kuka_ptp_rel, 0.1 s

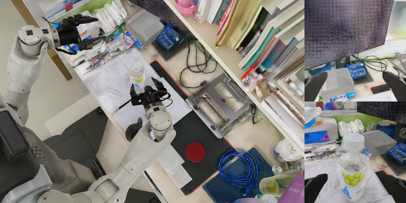R joints -66 -86 76 -83 -14 24 67, 489 65 145, 25 87 -42, 96 -28 0, 82. L joints 94 -80 -123 -128 0 49 -47, 455 309 276, 93 -24 -26, -25 -97 1, 82. Camera 253 -320 1263, 19 25 -95, 80 -59 0

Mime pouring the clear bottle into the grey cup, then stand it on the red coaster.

R: PTP_REL {A1 0.74, A2 -1.55, A3 -0.81, A4 2.49, A5 -0.58, A6 -1.01, A7 -1.51}
